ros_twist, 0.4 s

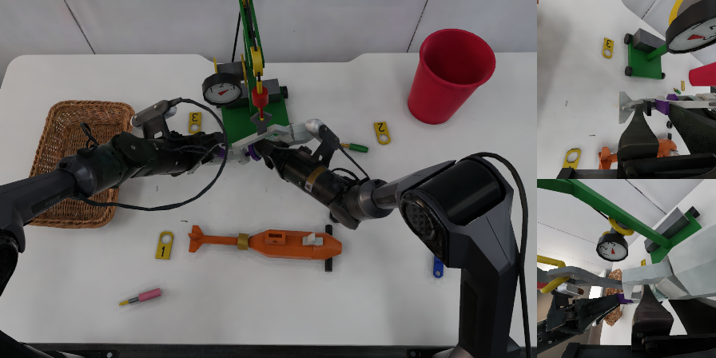R 405 -14 122, 68 65 -33, 7 -50 -86, 29. L 383 105 144, 47 -39 -79, 12 -86 50, 44. Camera -8 -24 853, 43 1 -90, -1 -100 -2

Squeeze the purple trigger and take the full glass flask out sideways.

right_twist: {linear: {x: 0.000, y: 0.000, z: 0.000}, angular: {x: 0.00, y: 0.00, z: 0.00}}
right_gripper: {position: 0.000}
left_twist: {linear: {x: 0.001, y: -0.001, z: -0.003}, angular: {x: 0.00, y: 0.00, z: 0.00}}
left_gripper: {position: 0.044}
